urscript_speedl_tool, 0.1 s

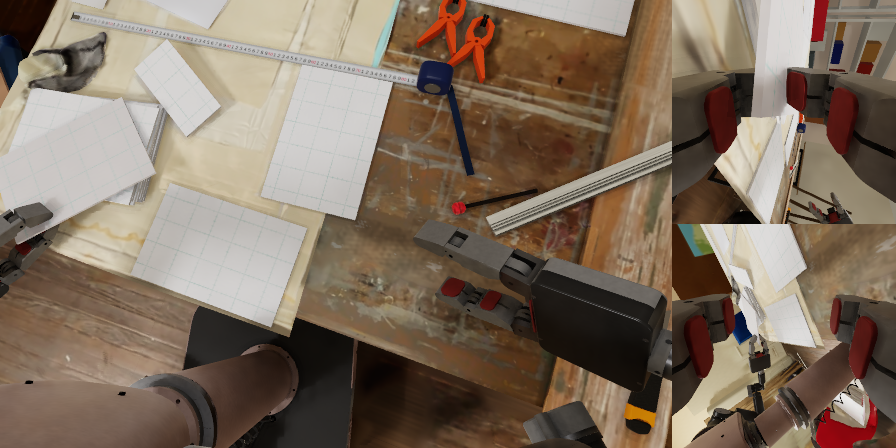R 84 629 79, -73 55 41, 28 79 -55, 106. L -625 768 204, 59 26 77, 15 -97 20, 12. Camera 823, -9 97 21, 100 9 0

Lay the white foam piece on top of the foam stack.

speedl(in_tool([0.000, 0.000, 0.000, 0.00, 0.00, 0.00]), a=5) # right
rq_move(0) # right
speedl(in_tool([0.005, -0.024, 0.005, 0.00, 0.00, 0.00]), a=5) # left
rq_move(227) # left
